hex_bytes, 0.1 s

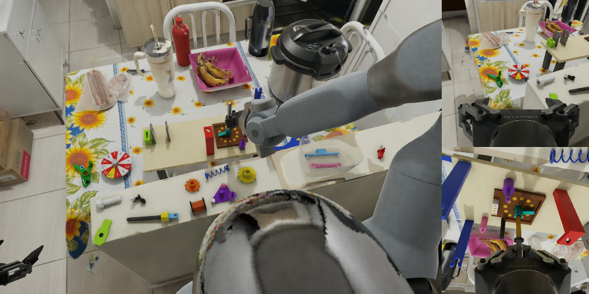R 28 741 574, -28 72 64, -91 0 -40, 10. L -478 724 177, 11 61 79, 99 -2 -13, 102. Camera 1019, 0 85 53, 100 0 0

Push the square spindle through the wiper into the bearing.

80E801814800800800FFF800800800800800800000
